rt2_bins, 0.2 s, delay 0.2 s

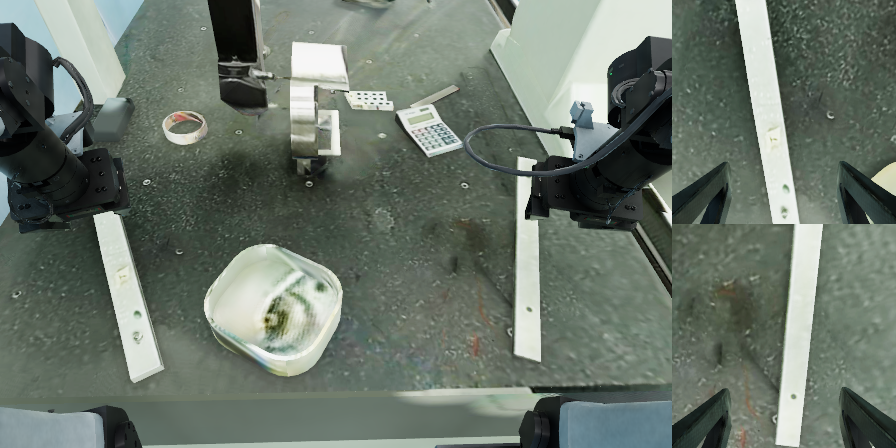R 279 -298 151, 33 -7 -94, -22 -98 -1, 67. L 288 301 145, 32 9 -94, 32 -95 2, 67. Camera -66 21 553, 63 -5 -77, -3 -100 4

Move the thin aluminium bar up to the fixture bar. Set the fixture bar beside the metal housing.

0 128 126 121 128 129 125 95 128 129 121 129 129 132 95
